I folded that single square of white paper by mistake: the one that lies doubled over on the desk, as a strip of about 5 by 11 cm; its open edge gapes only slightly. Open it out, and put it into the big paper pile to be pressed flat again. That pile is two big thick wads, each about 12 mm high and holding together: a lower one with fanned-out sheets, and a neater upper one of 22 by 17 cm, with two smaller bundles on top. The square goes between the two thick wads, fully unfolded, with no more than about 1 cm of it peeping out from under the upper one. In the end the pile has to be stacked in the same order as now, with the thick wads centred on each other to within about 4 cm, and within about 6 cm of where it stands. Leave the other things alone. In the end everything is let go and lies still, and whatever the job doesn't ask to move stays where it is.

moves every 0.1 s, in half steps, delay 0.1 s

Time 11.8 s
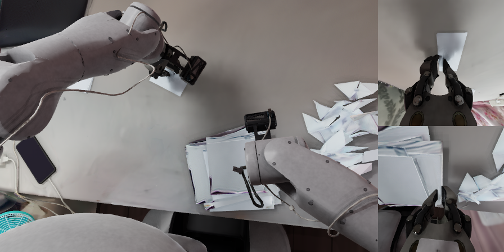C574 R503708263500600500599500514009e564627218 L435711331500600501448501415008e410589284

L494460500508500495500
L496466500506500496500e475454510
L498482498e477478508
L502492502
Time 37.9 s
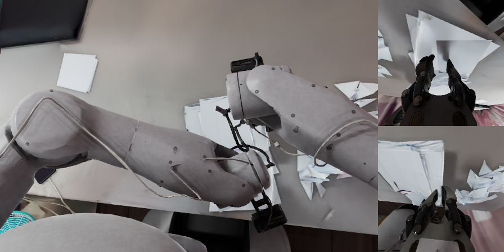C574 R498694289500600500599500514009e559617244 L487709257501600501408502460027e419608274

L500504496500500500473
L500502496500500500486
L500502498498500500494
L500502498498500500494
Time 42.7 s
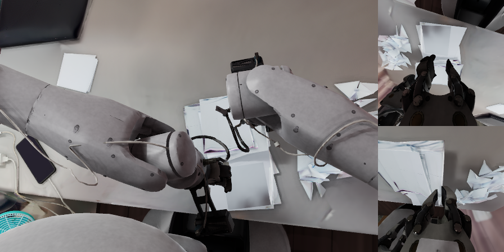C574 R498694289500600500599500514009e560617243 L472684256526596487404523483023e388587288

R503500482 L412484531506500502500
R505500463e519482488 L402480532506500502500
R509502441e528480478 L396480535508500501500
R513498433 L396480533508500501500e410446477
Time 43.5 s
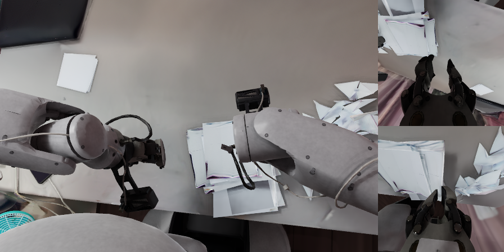C574 R500693269500600501599500514009e568614232 L434676272526597500405525483036e355571280

R512514431 L453486540510490497515
R511526433 L468490529506492500508
R513542459 L485494511e493484493
R513556483 L494498504e504484500
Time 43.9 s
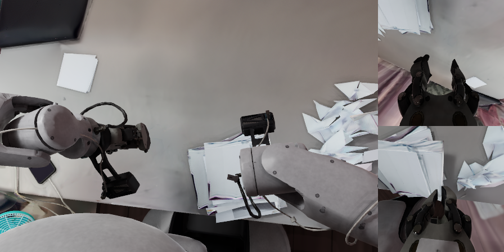C574 R503698258499600501599500515009e570616224 L427674278527596506406527478050e346568274

R509552493
R502544494
R498530494
R498522494
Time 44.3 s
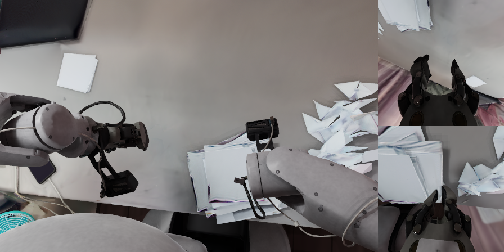C574 R504706258500600501599500514009e569619221 L426674278526596506406527478050e347566274

R498512496e495514488
R498504496e495512490
R498502496
R498502496
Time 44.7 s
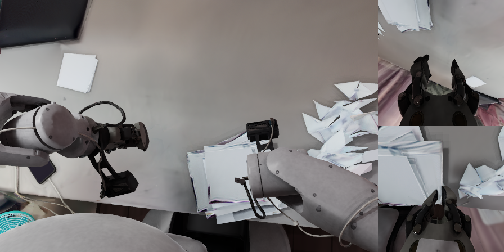C574 R504708258500600501599500514009e568620220 L426674278526596506406527478050e347566274

hold
hold
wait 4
R500480500
R498460500504500500492
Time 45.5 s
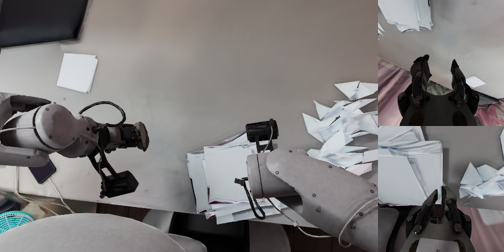C574 R504707257500600500599501514009e569619220 L426674278526596506406527478050e347566274

R500444504508500501492
R502436502508500501492
R509458483
R513484469
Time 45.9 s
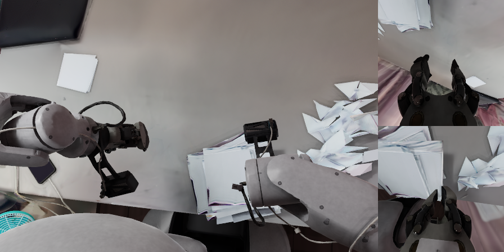C574 R503696256499600504599501515009e571616218 L426674278526596506406527478050e347566274

R516522475498502498492
R515550489494502498492e491522483
R510552497494500498492e485532487
R504544496494502498492
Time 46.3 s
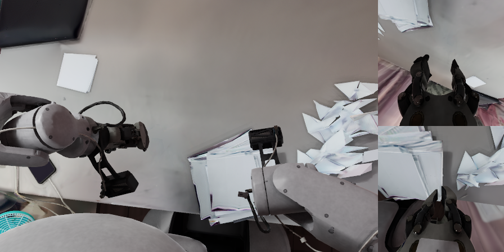C574 R506703253500600502599500515009e571617215 L426674278526596506406527478050e347566274

R500530496
R500520500
R500510500
hold
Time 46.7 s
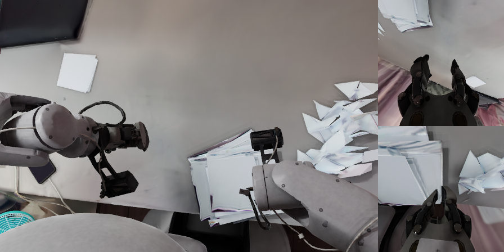C574 R506708253500600501599500514009e570620215 L426674278526596506406527478050e347566274

hold
hold
R500500500498500500514
R500500500498500500505
hold
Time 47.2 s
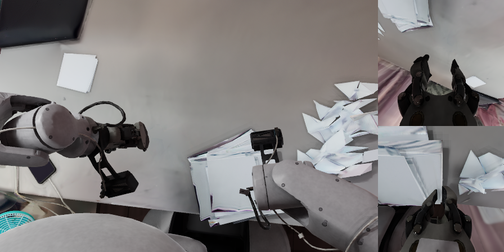C574 R506708253500600500599500514016e570620215 L426674278526596506406527478050e347566274

hold
hold
hold
hold
R500492500500500500513
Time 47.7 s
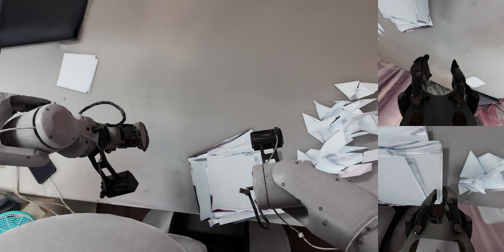C574 R506708253500600500599500514014e570619215 L426674278526596506406527478050e347566274

R500484500500500500513
R501450512502500500511
R504422526506500500500
R503420566514500501512
